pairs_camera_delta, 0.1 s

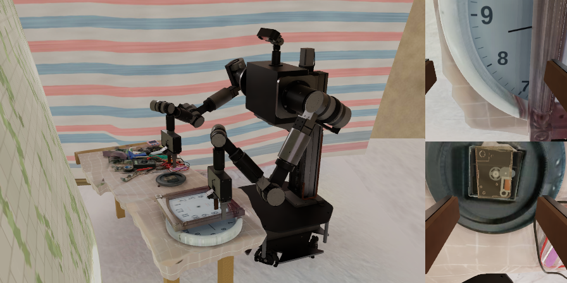R -208 112 1959, 0 94 34, -52 -29 80, 51. L 28 269 1469, 2 94 33, -34 -30 89, 74. Camera 869, 0 -94 -34

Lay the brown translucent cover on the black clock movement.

R: position x=+1 y=-13 z=-2 rotation rx=-0.1 ry=+0.0 rz=+0.1 grip=+1
